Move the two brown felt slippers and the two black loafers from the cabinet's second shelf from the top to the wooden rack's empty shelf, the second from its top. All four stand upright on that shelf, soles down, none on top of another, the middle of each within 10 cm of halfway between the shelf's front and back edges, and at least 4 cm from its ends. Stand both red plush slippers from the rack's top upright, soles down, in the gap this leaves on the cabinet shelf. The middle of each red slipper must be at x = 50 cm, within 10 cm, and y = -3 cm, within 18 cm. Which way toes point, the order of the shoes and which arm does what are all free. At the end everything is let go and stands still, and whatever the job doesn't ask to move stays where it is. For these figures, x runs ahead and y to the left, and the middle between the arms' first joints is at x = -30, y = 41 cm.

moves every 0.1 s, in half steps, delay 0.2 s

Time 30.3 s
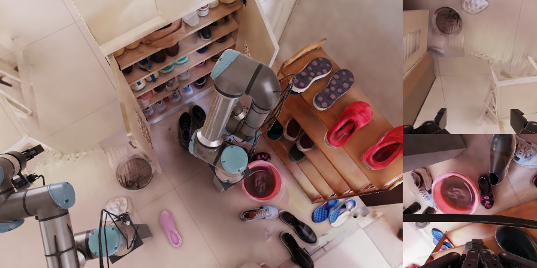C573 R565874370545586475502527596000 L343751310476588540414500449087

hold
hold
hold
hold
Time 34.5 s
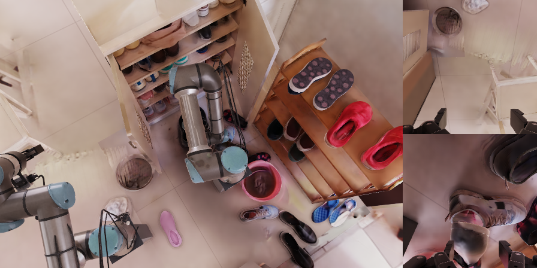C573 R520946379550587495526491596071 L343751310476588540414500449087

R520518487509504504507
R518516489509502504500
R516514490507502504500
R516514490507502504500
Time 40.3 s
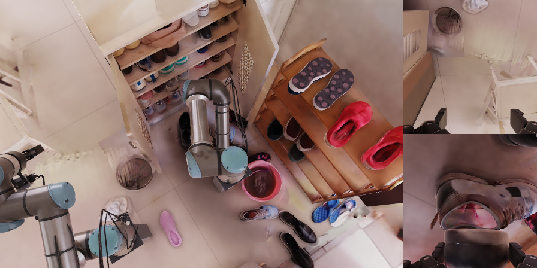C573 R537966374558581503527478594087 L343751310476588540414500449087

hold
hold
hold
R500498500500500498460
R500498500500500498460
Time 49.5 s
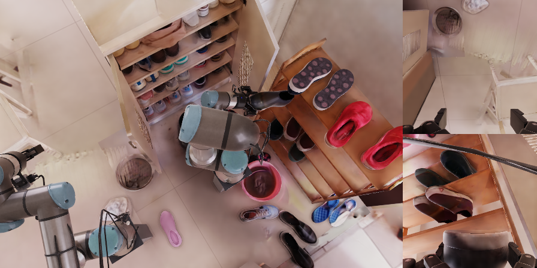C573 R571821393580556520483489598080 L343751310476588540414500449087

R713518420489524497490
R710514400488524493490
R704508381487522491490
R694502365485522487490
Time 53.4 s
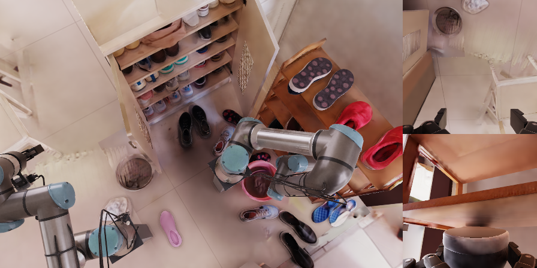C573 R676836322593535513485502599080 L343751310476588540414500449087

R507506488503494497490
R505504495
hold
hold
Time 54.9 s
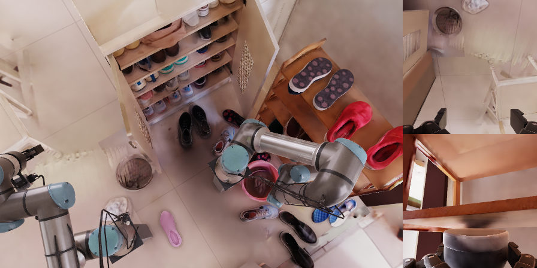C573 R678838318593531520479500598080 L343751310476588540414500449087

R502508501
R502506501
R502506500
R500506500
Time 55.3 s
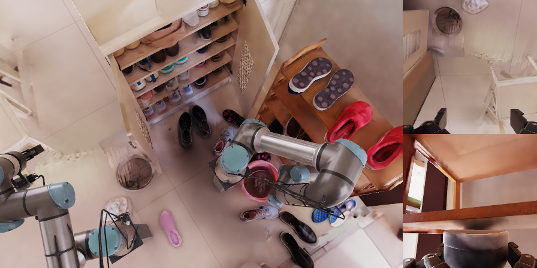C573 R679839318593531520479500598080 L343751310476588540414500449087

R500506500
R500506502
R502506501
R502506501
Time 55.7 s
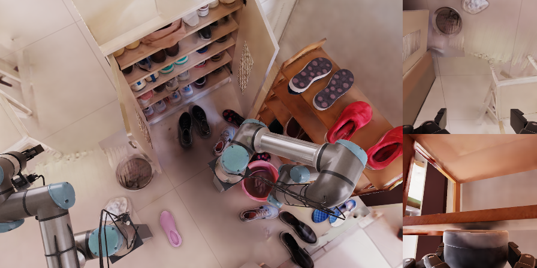C573 R679840318593531520479500598080 L343751310476588540414500449087

hold
hold
hold
hold
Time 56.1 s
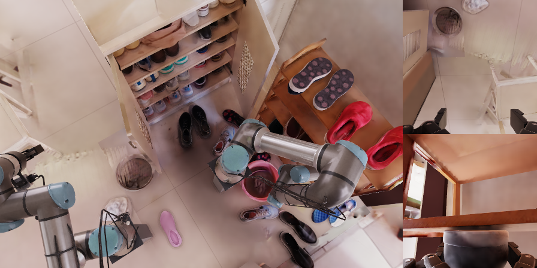C573 R679841318593531520479500598080 L343751310476588540414500449087

hold
R500500500500498500514
R498500500500498500507
R498500500500500500507
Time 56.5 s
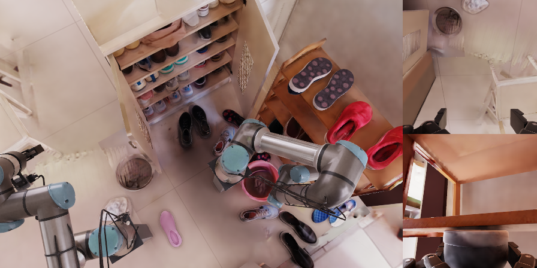C573 R679841319593531520479500598080 L343751310476588540414500449087

R498500500500500500507
R500500500500500500507
hold
hold
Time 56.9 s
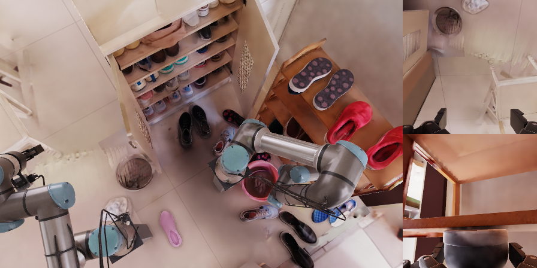C573 R679841319593531520479500598087 L343751310476588540414500449087

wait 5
R500498500
hold
R469468493
R441438487
R441440487
R453452491
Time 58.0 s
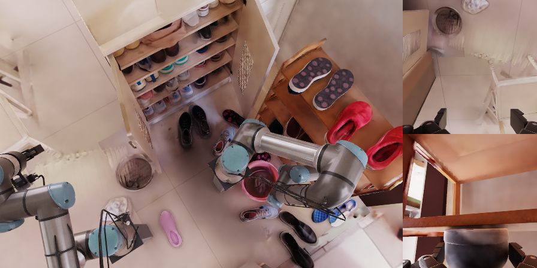C573 R678840318593531520479500598087 L343751310476588540414500449087

R470472497
R485486499
R492494500
hold
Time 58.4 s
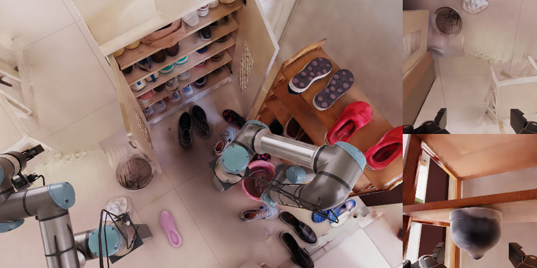C573 R672834317593531520479500598087 L343751310476588540414500449087

hold
hold
R502504501
R504504501
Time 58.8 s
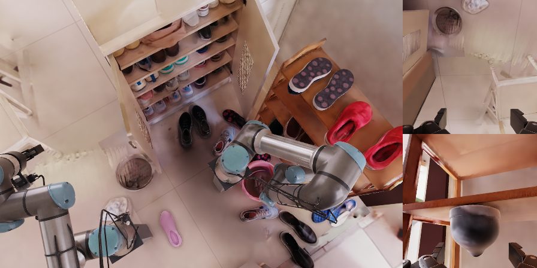C573 R671833317593531520479500598087 L343751310476588540414500449087

R502502501
R502502501
hold
hold
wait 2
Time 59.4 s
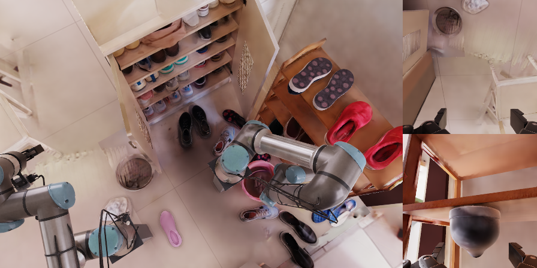C573 R672834317593531520479500598087 L343751310476588540414500449087

R498500511498498500500
R492500545495494503500
R480502597490488509500
R461504655483480514500
R433506708476472518500
R399508747468464520500
R410506699473470517500
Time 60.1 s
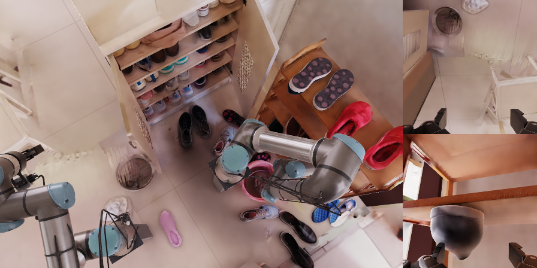C573 R670834327591535523474503597087 L343751310476588540414500449087

R379508706467466516500
R351510703461464516500
R320512702456458515500
R348510656464466513500
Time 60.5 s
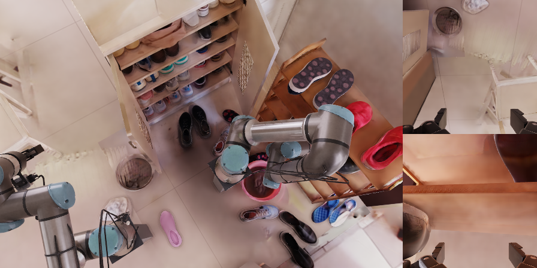C573 R659835353584545530461512591087 L343751310476588540414500449087

R337510636464466511500
R342508612463468507500
R349508592466470506500
R375506569472474503500
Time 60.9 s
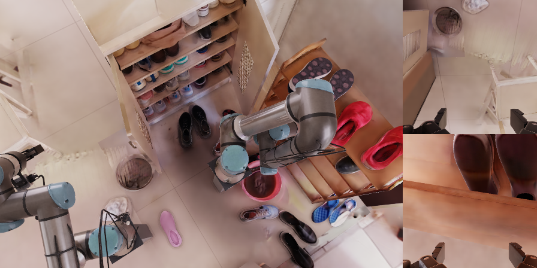C573 R640836375576555534447523582087 L343751310476588540414500449087

R414504543480482503500
R448502523488490501500
R472500511494494499500
R487500505
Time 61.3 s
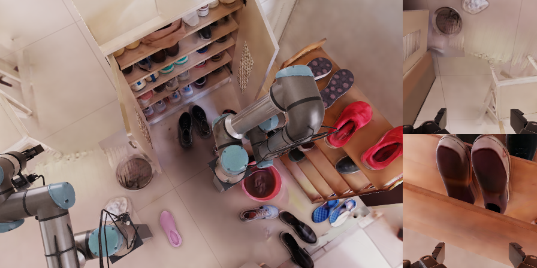C573 R625837384572560535438531572087 L343751310476588540414500449087

R492500502
hold
hold
hold
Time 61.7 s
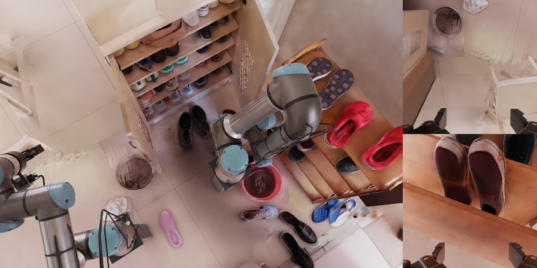C573 R622837385571561535437533570087 L343751310476588540414500449087

hold
hold
R494500508499498502500
R474506529497490503500
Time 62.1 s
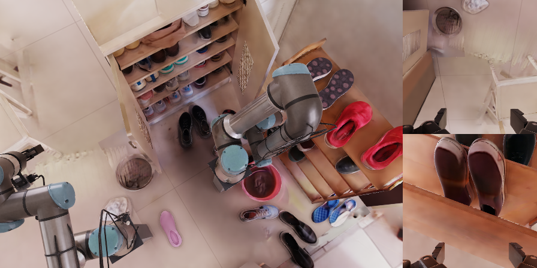C573 R622837385571561536437533570087 L343751310476588540414500449087

R440512560493480506500
R400520590487466507500
R356526617482454511500
R316532631478444511500
R281536633474436510500
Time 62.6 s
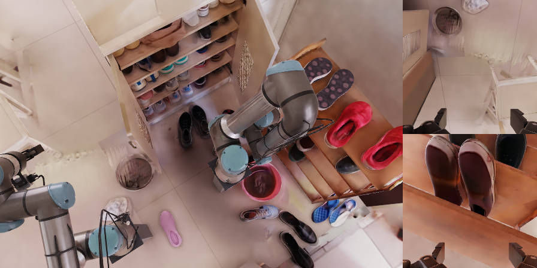C573 R615839391567563539431533564087 L343751310476588540414500449087

R323528601479448507500
R307528588477446506500
R302528573476444502500
R289528561473442500500
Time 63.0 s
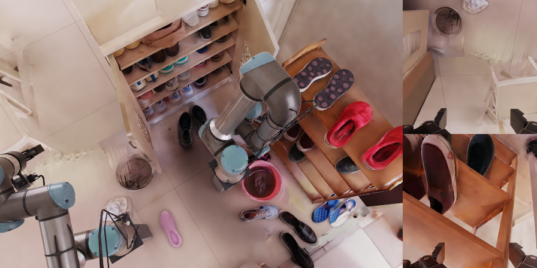C573 R593843406554570547417535543087 L343751310476588540414500449087

R292526548475442498500
R314520533477448497500
R356514518483460498500
R406508510489474498500
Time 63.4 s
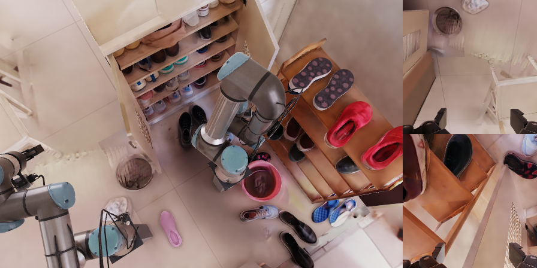C573 R569846414542576550409537519087 L343751310476588540414500449087

R446504505494484499500
R474502502498492499500
R488500501
R494500501
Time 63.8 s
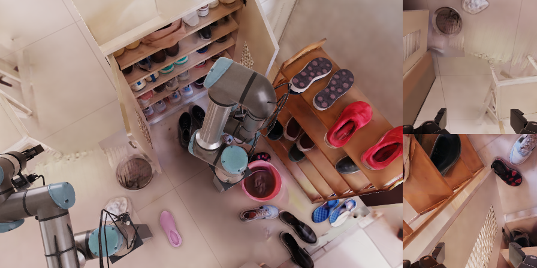C573 R555848415535578551408539504087 L343751310476588540414500449087

hold
hold
hold
hold
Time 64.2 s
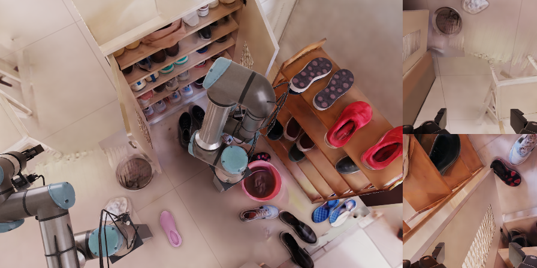C573 R554848416535578552408539503087 L343751310476588540414500449087

hold
R497496521503498503500
R478490577513490511500
R445476657526478523500
R400454740539464534500
R407458712534468531500
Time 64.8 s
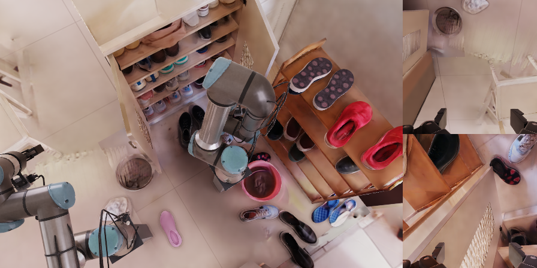C573 R553847419533578553407538503087 L343751310476588540414500449087

R366434753540458540500
R393446686530466530500
R349422718534456539500
R381438663525466529500
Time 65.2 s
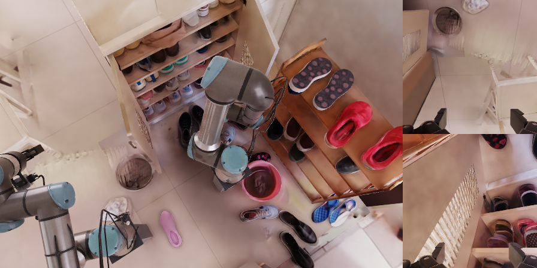C573 R542842446515572568403526494087 L343751310476588540414500449087

R339412685529456536500
R313396687530452540500
R344412647523460534500
R341410633521460534500
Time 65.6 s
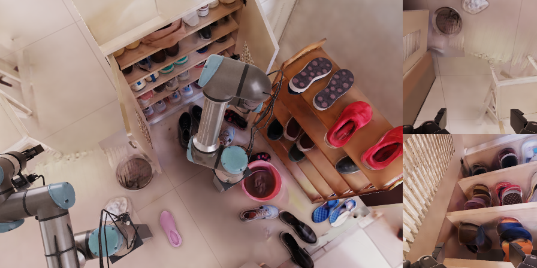C573 R526834468494563578403513481087 L343751310476588540414500449087

R371426597514468525500
R409446565511476518500
R441466539507484511500
R468482520504492507500
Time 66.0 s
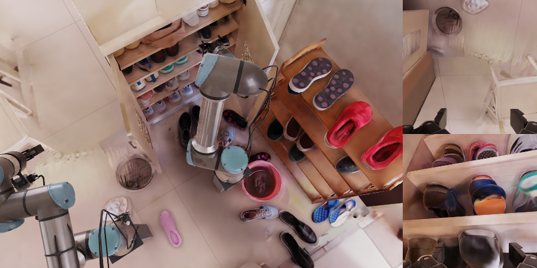C573 R507823485473553580406503466087 L343751310476588540414500449087

R484492510
R493496504
R496498501
hold
